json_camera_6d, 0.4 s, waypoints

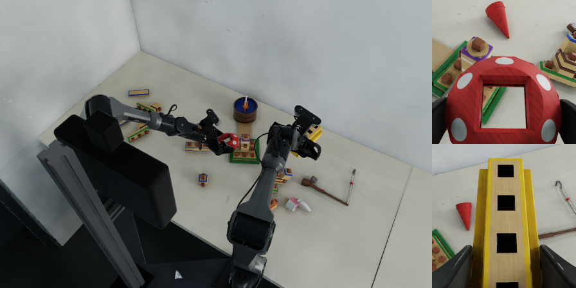R 261 -7 1101, 42 5 91, 70 61 -36, 52. L 33 -7 1307, 74 23 63, 40 61 -69, 86. Camera 1176, -1 -61 -79
{"right": {"position": [0.261, -0.007, 1.101], "rotation": [0.576, -0.788, -0.217, 0.704, 0.613, -0.359], "gripper": 0.052}, "left": {"position": [0.033, -0.007, 1.307], "rotation": [0.542, -0.760, -0.358, 0.396, 0.607, -0.689], "gripper": 0.086}}

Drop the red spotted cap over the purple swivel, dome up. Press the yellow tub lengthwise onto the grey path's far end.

{"right": {"position": [0.174, 0.010, 1.009], "rotation": [0.313, -0.915, -0.253, 0.926, 0.353, -0.132], "gripper": 0.011}, "left": {"position": [0.101, -0.040, 1.332], "rotation": [0.697, -0.466, -0.546, 0.030, 0.779, -0.627], "gripper": 0.045}}
